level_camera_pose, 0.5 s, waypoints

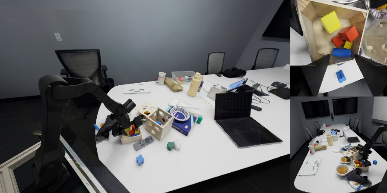R -70 569 388, 32 95 5, 91 -32 26, 65. Camera 643, 2 59 81, 100 -3 0
R483642347532595505591468526065

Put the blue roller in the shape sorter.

R485650347531595505591469527070
